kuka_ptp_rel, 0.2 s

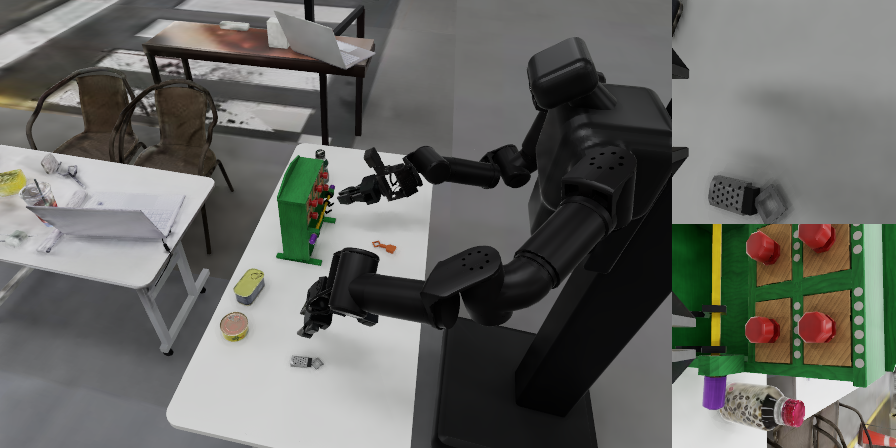R joints -8 -6 20 -102 -22 41 -26, 566 -100 138, 89 5 -46, 5 -100 -2, 16. L joints -71 54 -95 -69 -61 -33 -22, 560 348 88, 44 -11 -89, -14 97 -19, 48. Camera 330 950 1042, 17 -70 -69, -97 -24 0

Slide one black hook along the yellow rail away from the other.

R: PTP_REL {A1 0.60, A2 0.25, A3 1.90, A4 2.62, A5 1.53, A6 -5.24, A7 -0.75}
R: GRIP(15.5)
L: PTP_REL {A1 -0.40, A2 -0.65, A3 -1.12, A4 1.94, A5 -2.10, A6 -0.76, A7 0.28}
L: GRIP(48.6)
